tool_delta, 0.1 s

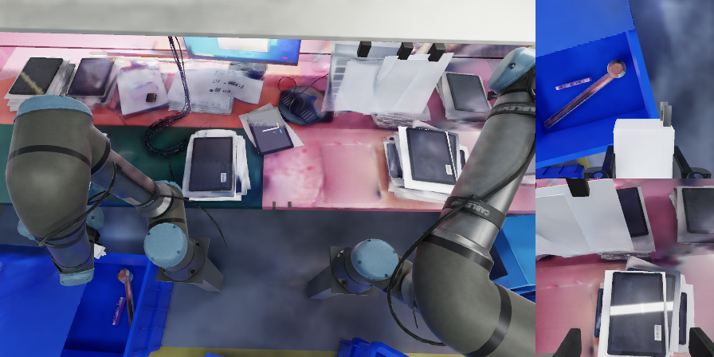R 616 506 499, 4 86 50, 100 0 -8, 88. L -633 1057 235, 0 100 0, 32 0 95, 45. Camera 1790, 2 89 46, 100 -2 0

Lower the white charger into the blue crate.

R500500500500500500501 L471467576500500495460
